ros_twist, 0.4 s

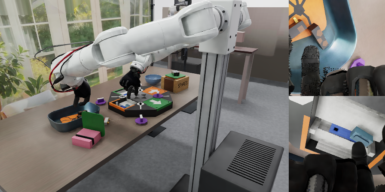R 433 65 78, -28 -9 -96, -27 -95 17, 30, tips -11 -134 195, 2 -160 189, 0 -131 118, 8 -123 102, 20 -127 101. L 528 364 104, 25 34 -91, 32 -91 -25, 25, tips -29 144 189, -13 166 183, -19 132 96, -3 134 89, 8 132 78. Camera -325 938 550, 56 -73 -38, -79 -61 0

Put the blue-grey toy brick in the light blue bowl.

right_twist: {linear: {x: -0.003, y: 0.036, z: -0.006}, angular: {x: 0.19, y: -0.06, z: 0.06}}
right_gripper: {position: 0.029}
right_thumb: {thumb_x: 0.000, thumb_y: 0.000, thumb_z: 0.000}
right_index: {index_x: 0.000, index_y: 0.000, index_z: 0.000}
right_middle: {middle_x: 0.000, middle_y: 0.000, middle_z: 0.000}
right_ring: {ring_x: 0.000, ring_y: 0.000, ring_z: 0.000}
right_little: {little_x: 0.000, little_y: 0.000, little_z: 0.000}
left_twist: {linear: {x: 0.000, y: 0.000, z: 0.000}, angular: {x: 0.00, y: 0.00, z: 0.00}}
left_gripper: {position: 0.027}
left_thumb: {thumb_x: 0.000, thumb_y: 0.000, thumb_z: 0.000}
left_index: {index_x: 0.000, index_y: 0.000, index_z: 0.000}
left_middle: {middle_x: 0.000, middle_y: 0.000, middle_z: 0.000}
left_ring: {ring_x: 0.000, ring_y: 0.000, ring_z: 0.000}
left_little: {little_x: 0.000, little_y: 0.000, little_z: 0.000}
